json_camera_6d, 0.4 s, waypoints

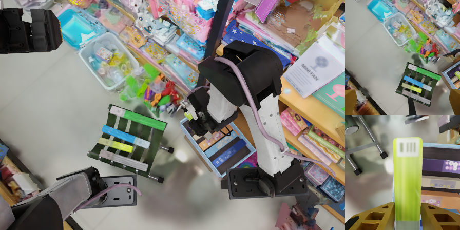R 96 32 908, -16 12 98, 76 -62 20, 24. L -266 -144 437, -4 -25 97, 100 -6 3, 93. Camera 704, 0 -28 -96
{"right": {"position": [0.096, 0.032, 0.908], "rotation": [-0.628, -0.778, -0.007, 0.762, -0.617, 0.200], "gripper": 0.024}, "left": {"position": [-0.266, -0.144, 0.437], "rotation": [-0.047, -0.966, -0.256, 0.998, -0.056, 0.030], "gripper": 0.093}}

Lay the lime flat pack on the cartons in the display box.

{"right": {"position": [0.110, 0.040, 0.917], "rotation": [-0.596, -0.803, 0.016, 0.793, -0.584, 0.175], "gripper": 0.018}, "left": {"position": [-0.266, -0.144, 0.437], "rotation": [-0.047, -0.967, -0.252, 0.998, -0.056, 0.030], "gripper": 0.094}}
